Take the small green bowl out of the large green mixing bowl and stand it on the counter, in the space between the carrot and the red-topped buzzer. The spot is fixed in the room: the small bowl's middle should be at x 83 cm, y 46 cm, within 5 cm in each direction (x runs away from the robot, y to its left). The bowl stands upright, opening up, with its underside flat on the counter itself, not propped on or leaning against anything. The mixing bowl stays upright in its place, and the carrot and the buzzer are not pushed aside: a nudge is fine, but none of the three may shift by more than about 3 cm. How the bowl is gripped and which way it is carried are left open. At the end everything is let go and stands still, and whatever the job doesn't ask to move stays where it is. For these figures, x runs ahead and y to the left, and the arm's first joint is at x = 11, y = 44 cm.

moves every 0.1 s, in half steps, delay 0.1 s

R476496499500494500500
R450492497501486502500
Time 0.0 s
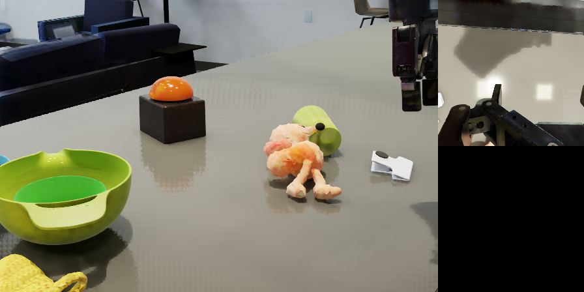C519 R567553429508597478443486419086e630448352

R406486495501470504494
R370480495499458506494
R345476497499444506483
R332478500497434507489
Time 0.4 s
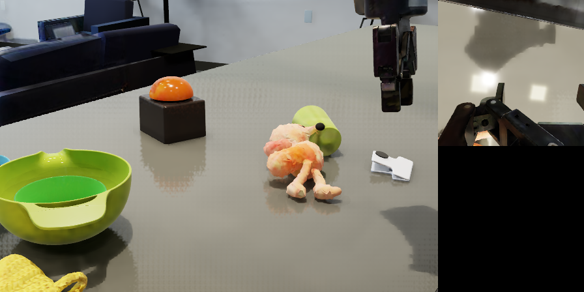C519 R553551427508598482460486409079e627447357

R332482503497428507479
R337486504497428507489
R345490504497428507480
R349490503497426507490
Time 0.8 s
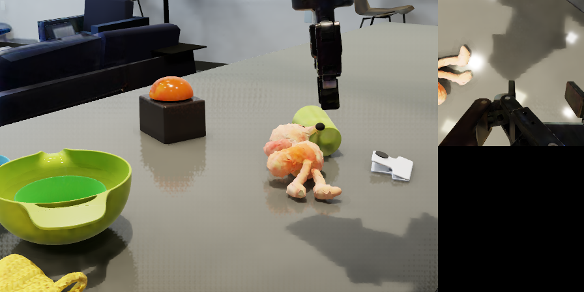C519 R530549426511598486497486401057e616444366

R351490502498426508481
R350488501498426508491
R349492499497426509481
R346496498497426509490
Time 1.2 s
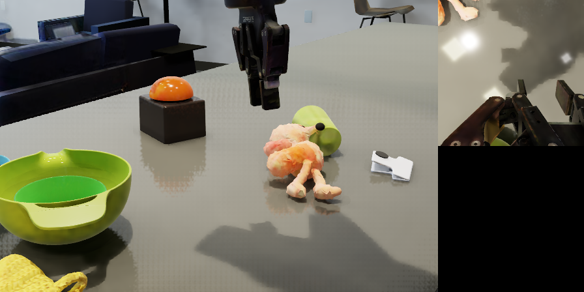C519 R510548425511599491537487408039e602443372

R339504498497426509482
R330514497498428508493
R323528496498432508493
R318540495498434508500
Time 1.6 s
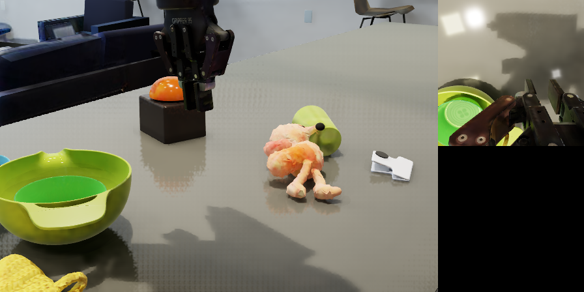C519 R488549424509599495569490428021e586446376

R326552497497450507500
R336560498498464504500
R366556500497480502500
R388548501497490502500
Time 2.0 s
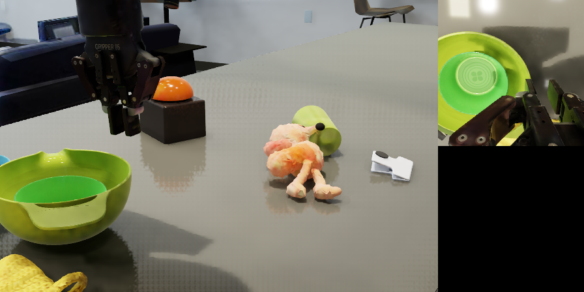C519 R467558422508600497583491446021e569453380

R425526502
R453504502
R471490500
R482482498
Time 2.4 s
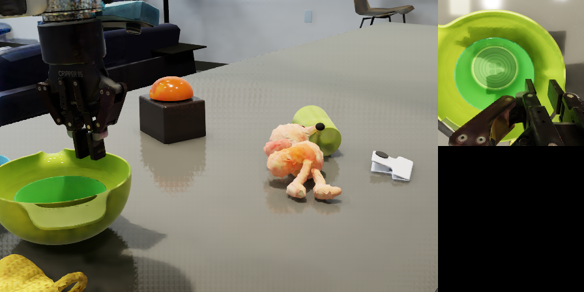C519 R459564423509600498584491447021e560458382

R485484495
R489486495
R492490496
R498494497
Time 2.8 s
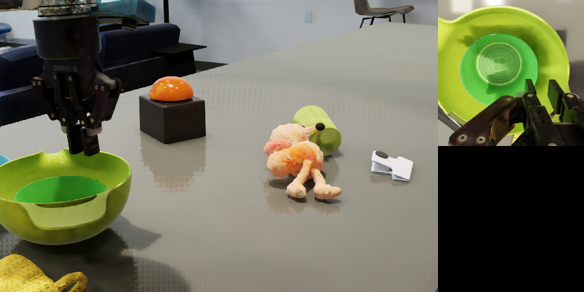C519 R457562423507600496585492447021e560459382

hold
hold
hold
hold
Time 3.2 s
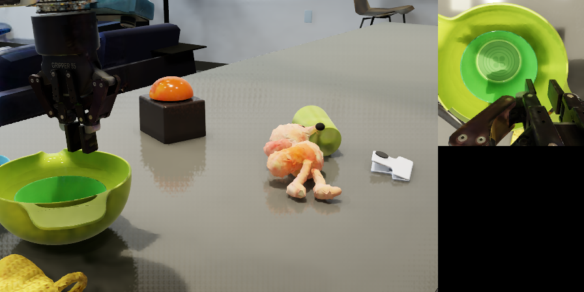C519 R457561422507600496585491447021e560459382

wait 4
R502520499
R504538492
R507564488
R510584486
R510590486
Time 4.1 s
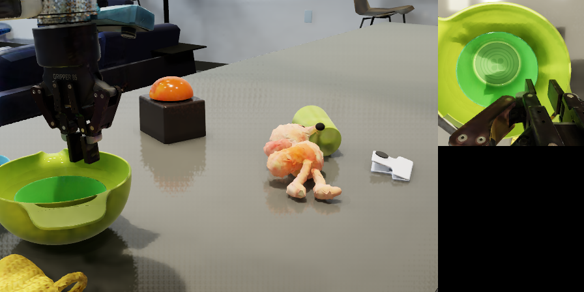C519 R458568422508600495584490447021e558460382

R511586488
R511570491
R509554492
R507530493
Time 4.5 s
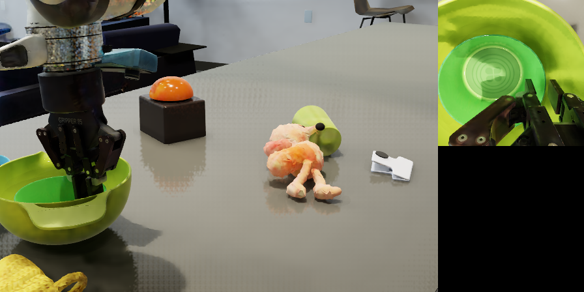C519 R459580421509599495584490447021e555463383

R506512494
R504502495
R504498495
R506498494
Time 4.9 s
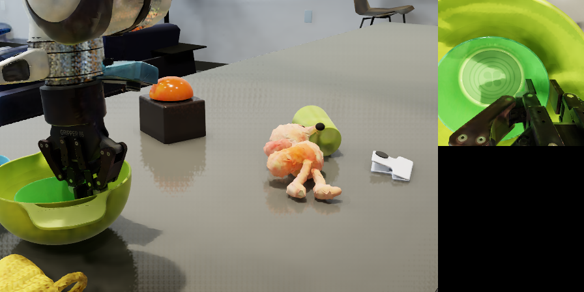C519 R459582421509599495584490447021e554464383

R506498494
R508498495
R508496495
R509494496
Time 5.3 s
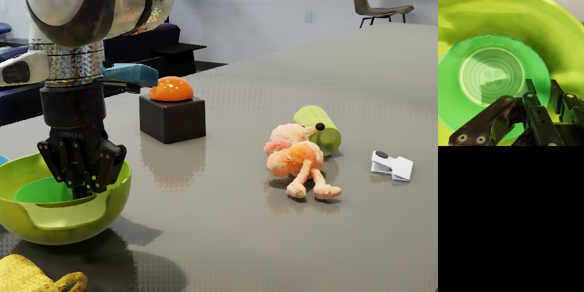C519 R458583420508600496585491447021e554463383

R508492497
R505492497
R502496499
hold
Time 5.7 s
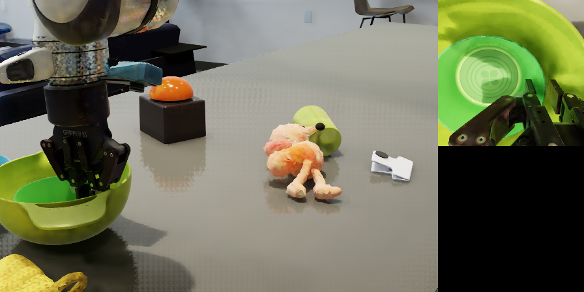C519 R459582420507600496585492447021e555462383

hold
R498504501
R498504501
R497502502
R497502502
R497502502
R497502502
R497502502
R497502502500500500478
R497502502500500500478
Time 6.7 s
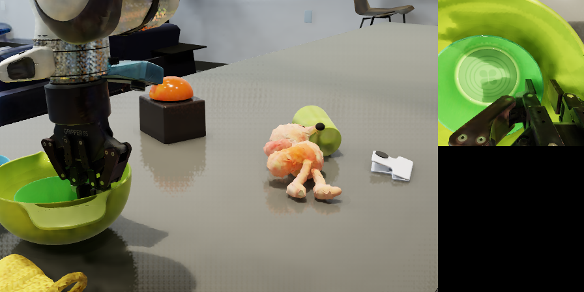C519 R460582420507600496585492447020e556462383

R497502502500500500479
R500502500499500498489
R501486502500500500489
R501468502502500503489
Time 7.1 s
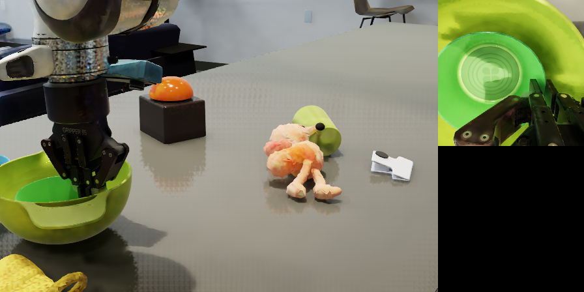C519 R459581420507600496585492447010e556461382

R501436502510500515490
R501406502518500527490
R509390503526500536491
R524386504528500539493
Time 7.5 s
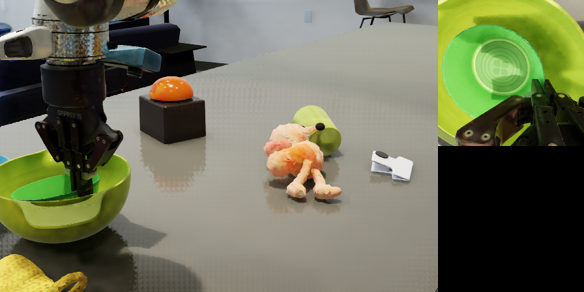C519 R455572422495600501585505448004e561458381

R537390516531502540495
R544398531530504542495
R551422553525504534495
R554444568518504524495
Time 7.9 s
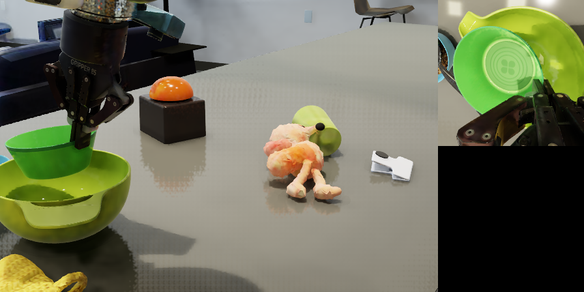C519 R457558427473595515581531450004e573450378

R543466551512502511496
R530480531509500506496
R515486509507498503495
R509488496506498501496
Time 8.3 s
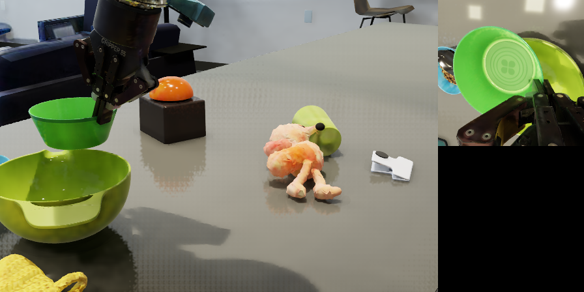C519 R461555434469593519578536449004e579448377

R509488496
R508486495
R508488495
R508490495
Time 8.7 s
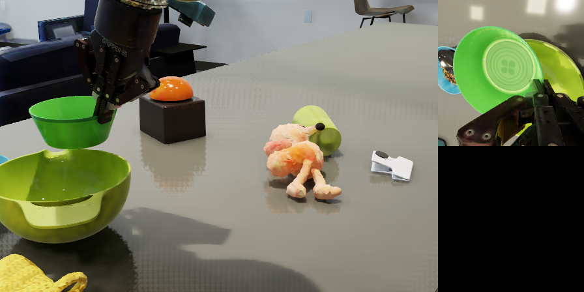C519 R461554434469593520579537451004e580448377

R507494496
R503496498
hold
hold
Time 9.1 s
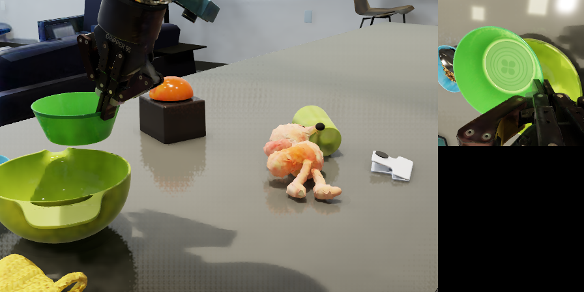C519 R462553434468593520579538451004e581447377

R497504502
R497504502
R497504502
R497502502
R497502502
R497502502
R497502502
R501502523
R508502545
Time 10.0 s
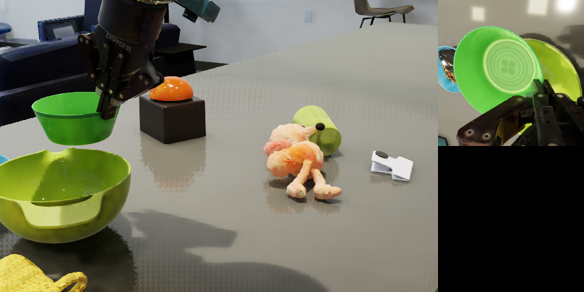C519 R463553434469593521578538451004e582447377

R515504574500504500496
R518506596497506499496
R519522617497508499496
R518538629497508499496
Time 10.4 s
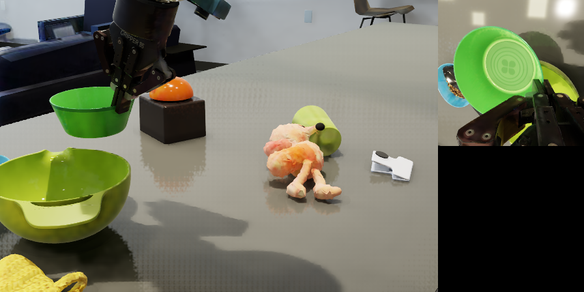C519 R468553445470593522576537447004e581448379

R509574616497506499496
R501602600498504501495
R491618566
R484622541
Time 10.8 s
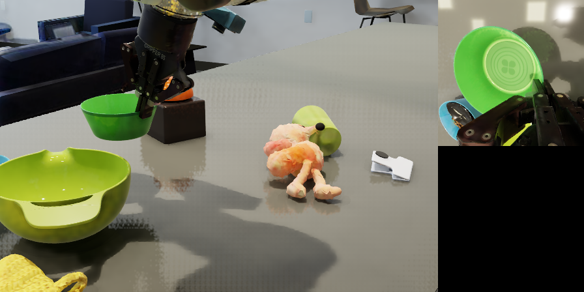C519 R473565461472593524574537444004e574451384

R477604520
R476586511
R479560509
R482542509
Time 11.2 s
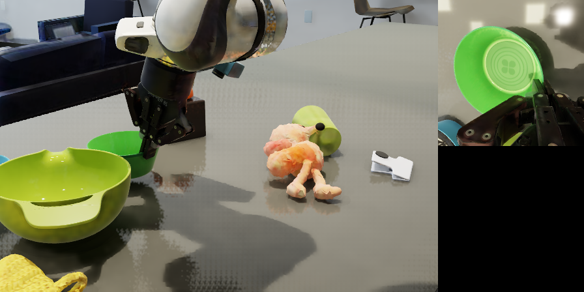C519 R472580462472593524574537444004e566456388

R485522510
R485508510
R488506508
R488506508
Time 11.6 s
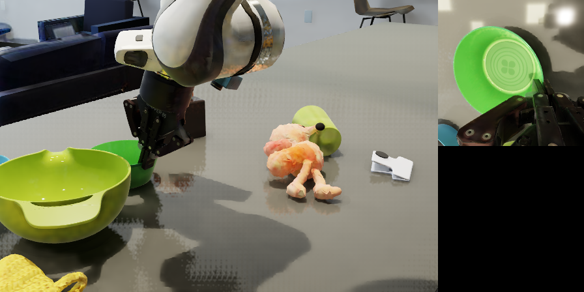C519 R471582462472593524574537444004e564458389

R488506508
R488506508
R488506508
R492506505
R497504502
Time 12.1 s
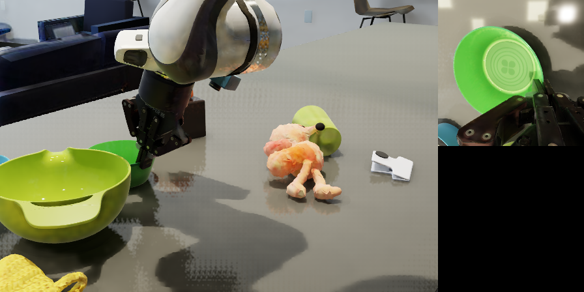C519 R470582463470593523574538444004e564458390

R499504498
R502504496
R504504495
R504504495
R504504495
R504504495
R504504495
R504504495
R504504495
R504504495497500499524
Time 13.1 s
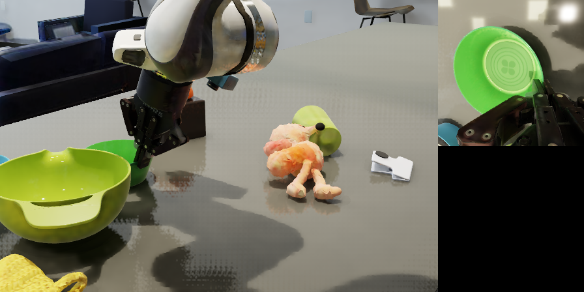C519 R469582464470593523574538444004e563459391

R504504495497500499524
R504502495499500498523
R501492504501500502511
R503470505
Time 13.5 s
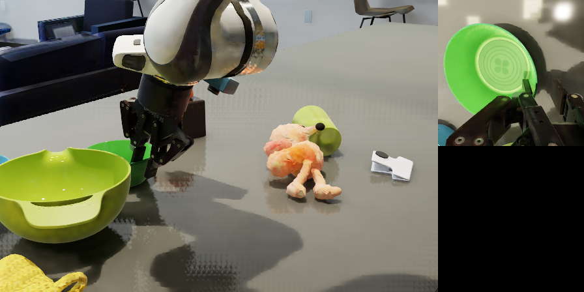C519 R470585462472594521575535444027e563459391

R506454501
R514424496504500502521
R522394490504500502521
R529370486504502502540
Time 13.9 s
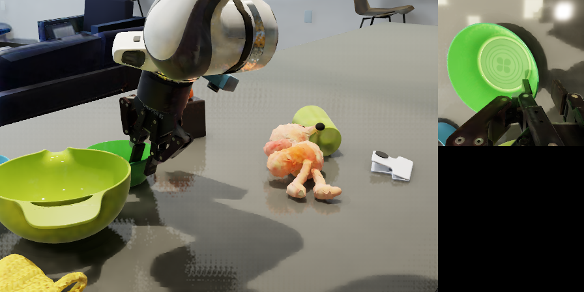C519 R470580462471593521575536444042e566457390

R536358481503502501536
R536372479503504501538
R535392480503504501527
R531430485503504501514
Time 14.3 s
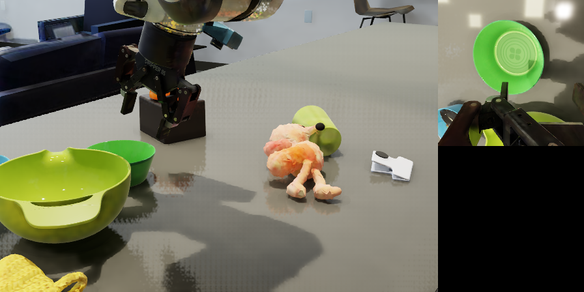C519 R472563461470593520575536445085e574452385

R525460491
R521480496
R518488498504504499500
R514486500504504499500
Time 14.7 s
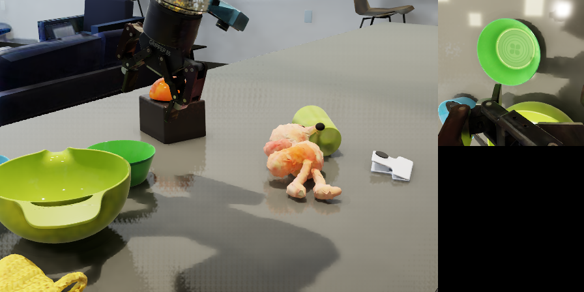C519 R473560459470594519575535444086e578450383

R512484500506504501500
R509482499
R508484497
R505488497
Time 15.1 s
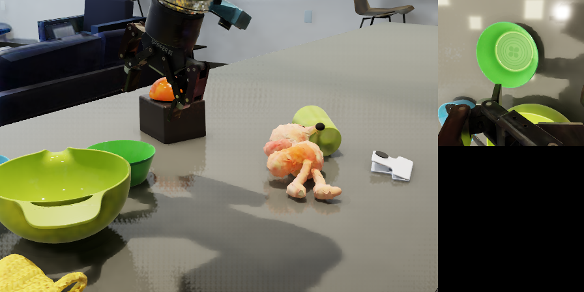C519 R474559460471593522575536444086e579449383

R503494498
hold
hold
R498504504
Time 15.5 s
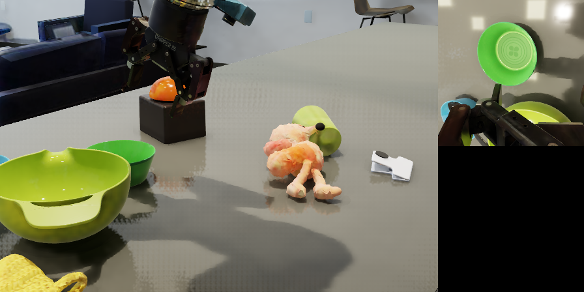C519 R475557459470593522574537444086e580448382

R497504502
R497502502
R497502502
R497502502
R497502502
R497502502
R497502502
R497502502
R497502502
R497502502
R497502502
R497502502
R497502502
R497502502
R497502502
R497500502
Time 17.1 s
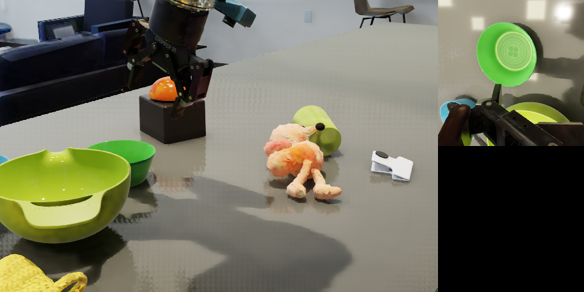C519 R475558459470593522574537444086e580448382

done
